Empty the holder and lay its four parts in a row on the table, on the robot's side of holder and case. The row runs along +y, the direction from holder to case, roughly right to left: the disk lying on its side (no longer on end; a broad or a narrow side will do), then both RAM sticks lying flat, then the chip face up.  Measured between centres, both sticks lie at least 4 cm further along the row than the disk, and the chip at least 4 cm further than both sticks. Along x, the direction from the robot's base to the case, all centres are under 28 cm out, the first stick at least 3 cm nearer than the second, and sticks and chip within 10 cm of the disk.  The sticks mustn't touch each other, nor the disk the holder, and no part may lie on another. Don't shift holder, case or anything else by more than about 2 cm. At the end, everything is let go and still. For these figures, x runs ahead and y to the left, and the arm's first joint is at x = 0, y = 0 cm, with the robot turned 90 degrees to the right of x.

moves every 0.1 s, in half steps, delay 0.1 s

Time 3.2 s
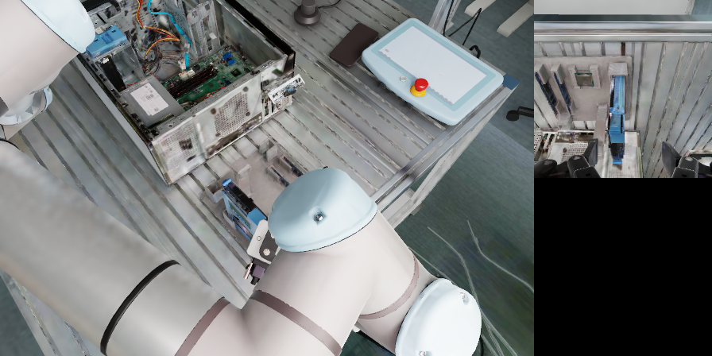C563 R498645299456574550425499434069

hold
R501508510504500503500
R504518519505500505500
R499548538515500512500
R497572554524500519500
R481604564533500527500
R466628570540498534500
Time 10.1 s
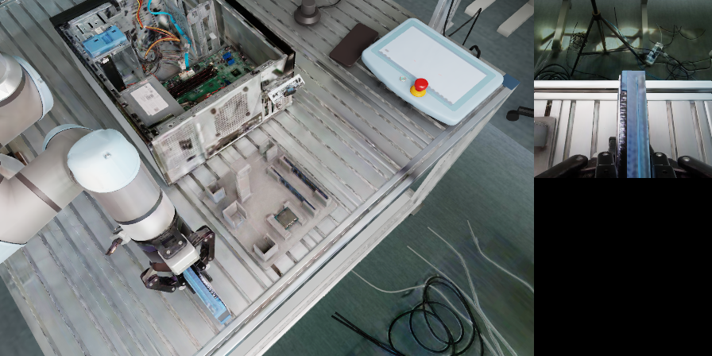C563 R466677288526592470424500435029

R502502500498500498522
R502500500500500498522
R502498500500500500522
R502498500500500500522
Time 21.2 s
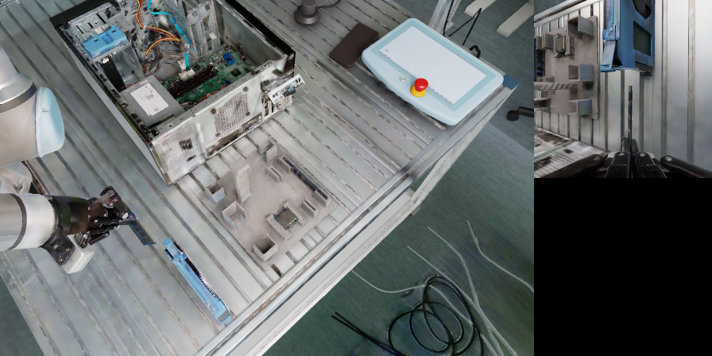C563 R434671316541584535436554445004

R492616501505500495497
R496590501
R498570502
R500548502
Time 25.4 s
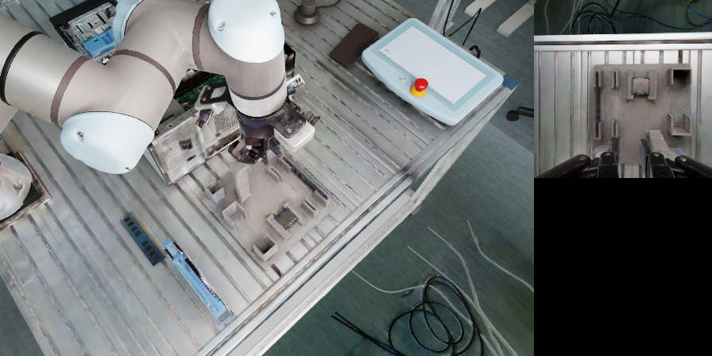C563 R500651340506600505426508434025

R602576540490500511500
R573598530493500509500
R552616521495500505500
R533606513
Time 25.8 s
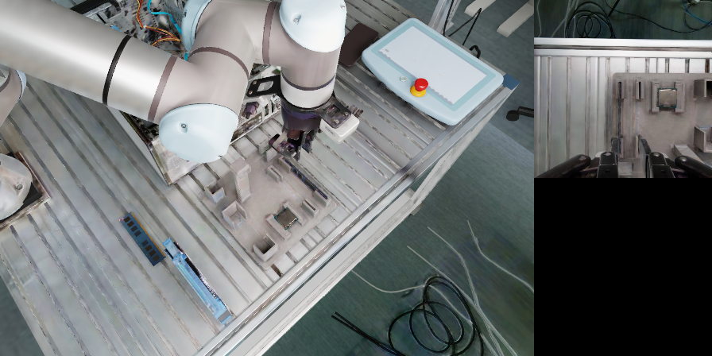C563 R513660345501600501426501433025

R519592507
R510564503
R502542502
R500524500
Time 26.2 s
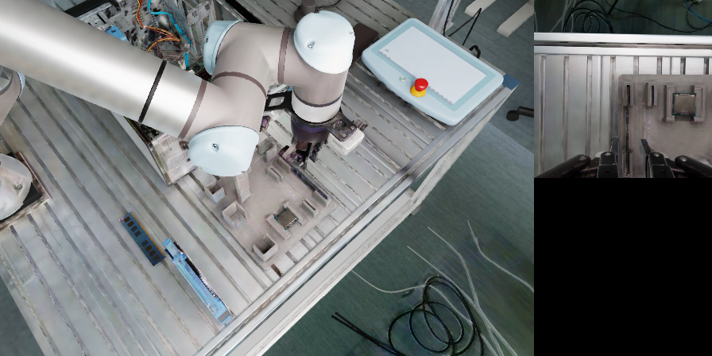C563 R516670346500600500426500433025

R500514500
R500508500
R500506500
R500504500
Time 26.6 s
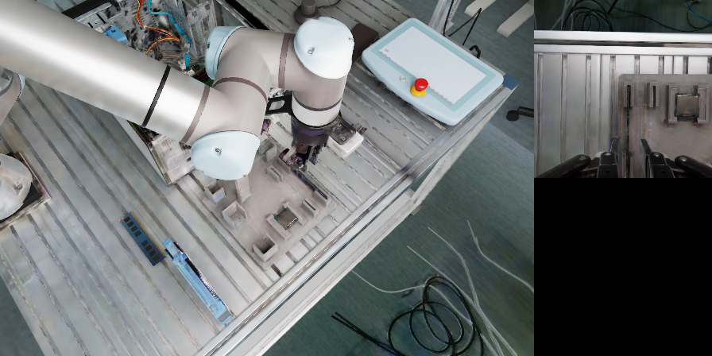C563 R516672346500600500426500433025

hold
hold
hold
hold
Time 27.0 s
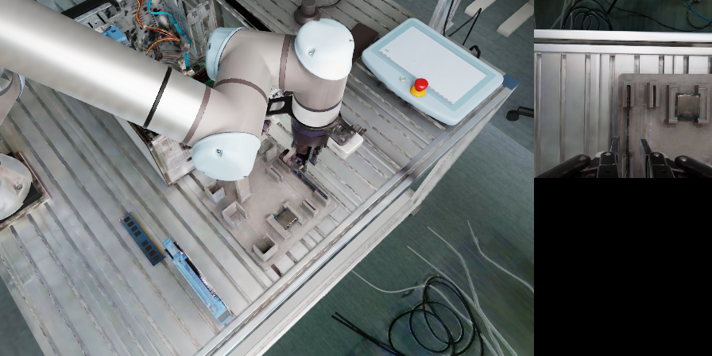C563 R516673346500600500426500433025

hold
R500510500
R500520500
R500550500
R500576502
R500584502
R498586502
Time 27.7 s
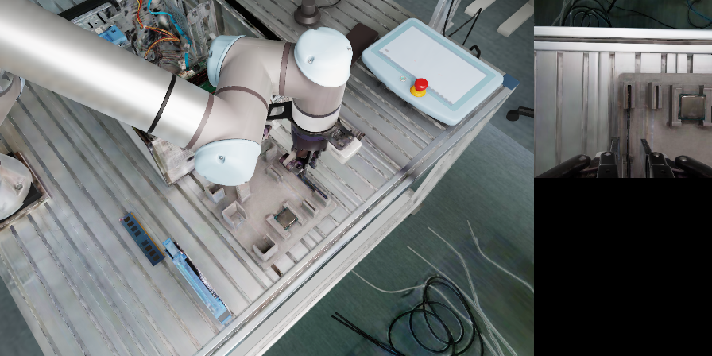C563 R516677346500600500426500433025

R498572500
R498560500
R498544500
R500532500
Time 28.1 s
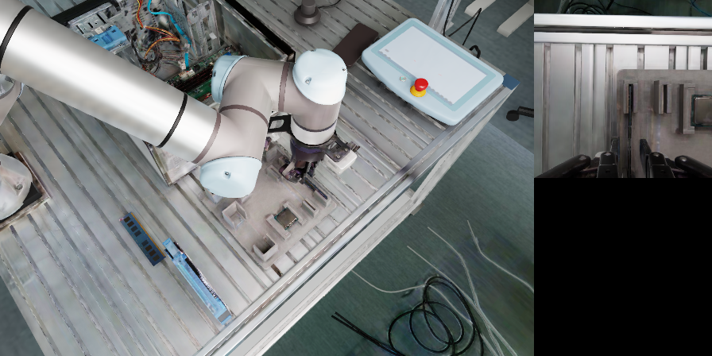C563 R516686346500600500426500433025

R500520500
R500512500
R500506500500500500476
R500502500500500500476
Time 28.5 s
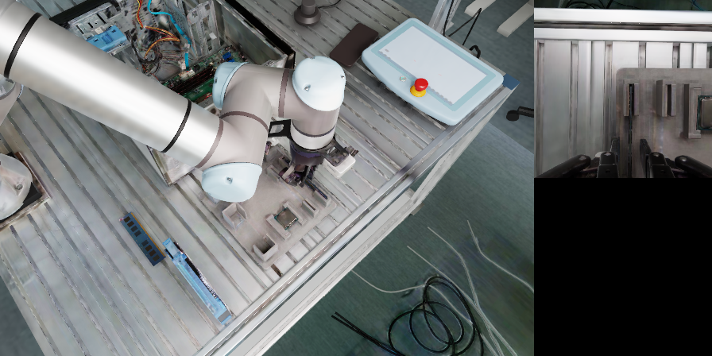C563 R516689346500600500426500433025

R500500500500500500476
hold
R500490500500500500486
R500478500
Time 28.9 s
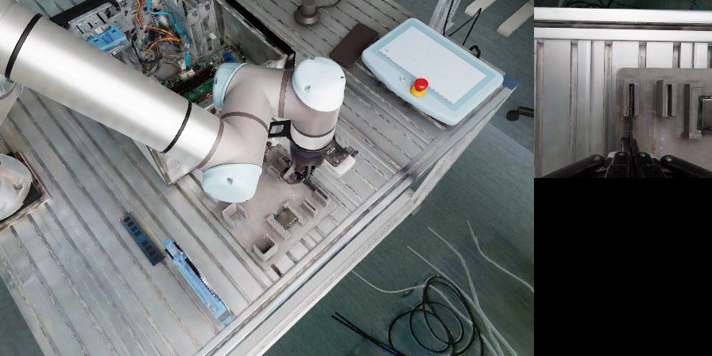C563 R516690346500600500426500433004

R500454500
R500432500
R502426500
R502428500
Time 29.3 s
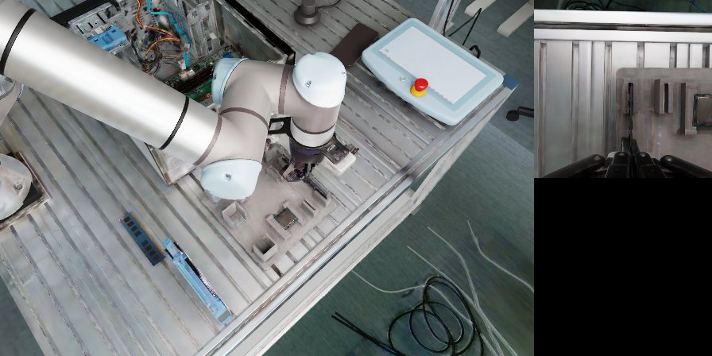C563 R516686346499600500426500433004

R502446498
R502462498
R502476498
R502484498
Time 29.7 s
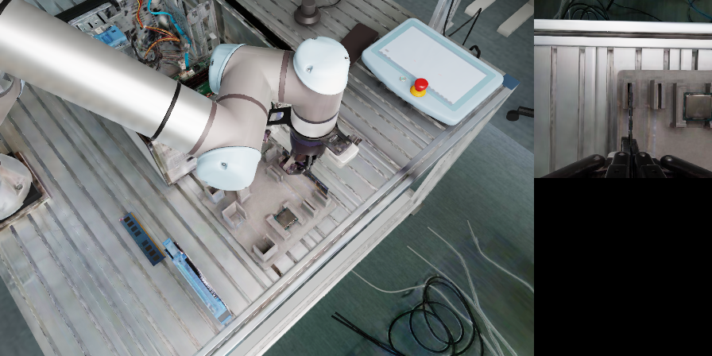C563 R516680346500600500426500433004

R502488498
R502492498
R502494498
hold
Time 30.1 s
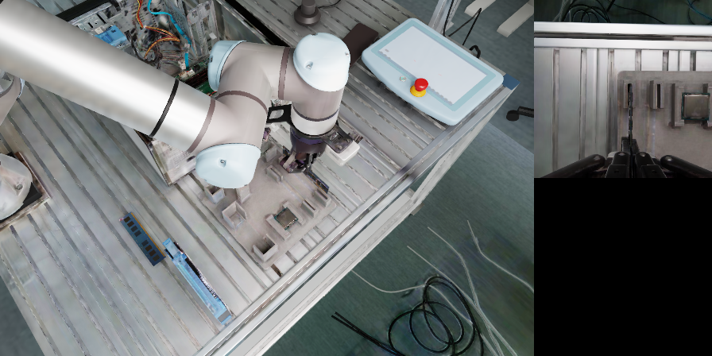C563 R516679346500600500426500433004

hold
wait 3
R500492500
R500480500
R500446500
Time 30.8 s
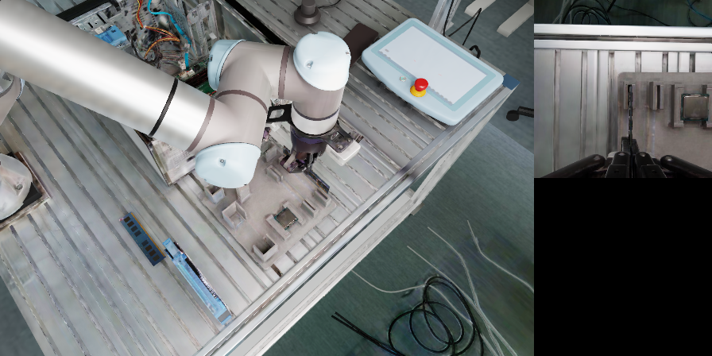C563 R516678346500600500426500433004

R500414500
R490388499
R482370496502500498497
R465372489505500495497
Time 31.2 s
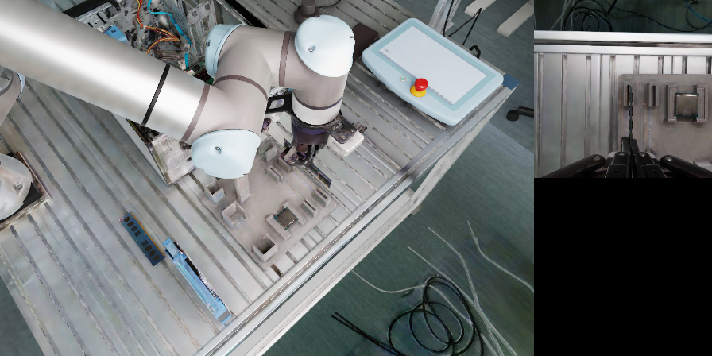C563 R516669346500600500426500433004

R450380483507500493497
R427400476512500487497
R405420471514500486497
R378446461517502482497
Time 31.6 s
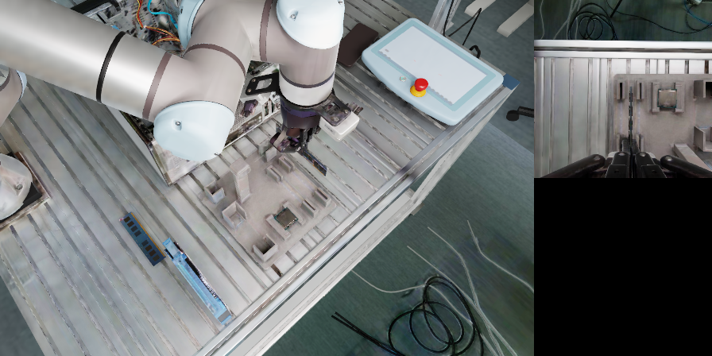C563 R511655344503600503426504433004

R357464454519502478497
R332482447524502473497
R314494440526502471497
R300500439529502468497
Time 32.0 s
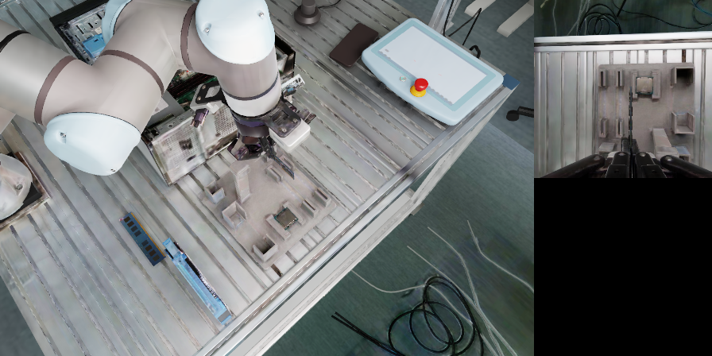C563 R495649338512599511426516434004

R295506436529502468497
R302518441529502468497
R312530446527502467497
R334552457524502471497
